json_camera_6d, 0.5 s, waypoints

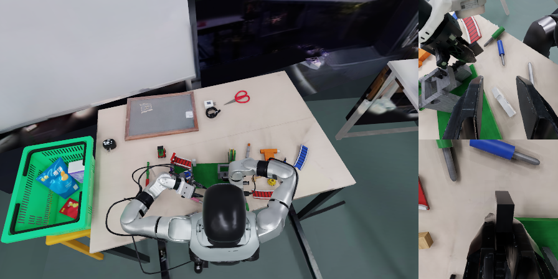R 112 215 1091, 2 58 82, -100 4 0, 10. L -23 215 1003, 88 34 32, -34 94 -6, 29. Camera 1095, -2 -51 -86
{"right": {"position": [0.112, 0.215, 1.091], "rotation": [0.030, 0.815, -0.579, -0.999, 0.038, 0.002], "gripper": 0.010}, "left": {"position": [-0.023, 0.215, 1.003], "rotation": [0.316, 0.056, -0.947, -0.343, 0.937, -0.059], "gripper": 0.029}}

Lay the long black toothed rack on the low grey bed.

{"right": {"position": [0.111, 0.210, 1.094], "rotation": [0.030, 0.820, -0.571, -0.999, 0.037, 0.001], "gripper": 0.000}, "left": {"position": [-0.023, 0.215, 1.003], "rotation": [0.316, 0.056, -0.947, -0.344, 0.937, -0.059], "gripper": 0.029}}
